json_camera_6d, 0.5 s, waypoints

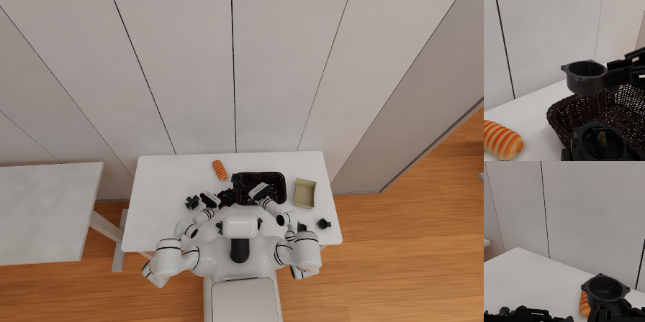R -2 116 1346, -59 -40 70, 77 -54 34, 20. L -61 181 1385, 53 -35 77, 80 52 -31, 54. Camera 1444, 0 -51 -86
{"right": {"position": [-0.002, 0.116, 1.346], "rotation": [-0.242, -0.739, -0.629, 0.772, -0.539, 0.336], "gripper": 0.020}, "left": {"position": [-0.061, 0.181, 1.385], "rotation": [0.293, -0.780, -0.554, 0.798, 0.519, -0.308], "gripper": 0.054}}

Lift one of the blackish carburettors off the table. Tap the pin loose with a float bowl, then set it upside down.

{"right": {"position": [-0.039, 0.103, 1.345], "rotation": [-0.249, -0.716, -0.652, 0.733, -0.579, 0.356], "gripper": 0.000}, "left": {"position": [-0.049, 0.172, 1.383], "rotation": [0.279, -0.776, -0.566, 0.801, 0.513, -0.308], "gripper": 0.013}}
